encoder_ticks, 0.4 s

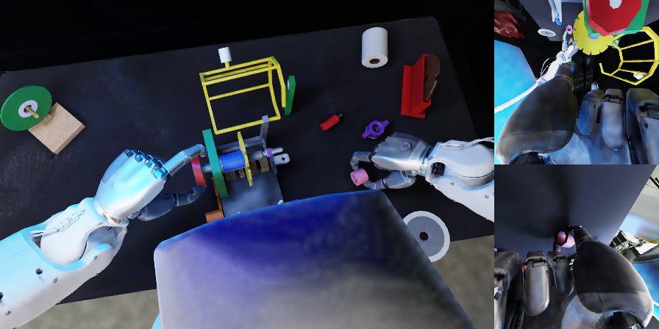R joints 61 -76 -8 98 -108 -12 18, 320 -259 19, -12 32 -94, -93 -36 0, 31, tips -48 -74 201, -46 -117 202, -26 -75 100, -5 -78 94, 13 -85 83. L joints 96 -78 -41 122 -104 -50 9, 328 104 227, 26 -79 -55, 75 -19 63, 56, tips -50 64 199, -50 131 200, -25 76 99, -4 78 94, 15 84 84. Camera 175 37 814, 25 -3 -97, -13 -99 0
2739,1180,1952,3160,821,1915,2252,31,-48,-74,201,-46,-117,202,-26,-75,100,-5,-78,94,13,-85,83,3135,1155,1577,3440,862,1478,2153,56,-50,64,199,-50,131,200,-25,76,99,-4,78,94,15,84,84

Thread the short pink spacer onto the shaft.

2739,1180,1952,3160,821,1915,2252,0,-48,-74,201,-46,-117,202,-26,-75,100,-5,-78,94,13,-85,83,2982,1195,1592,3398,1393,1396,2359,91,-57,49,198,-58,152,198,-25,76,99,-4,79,94,15,84,84
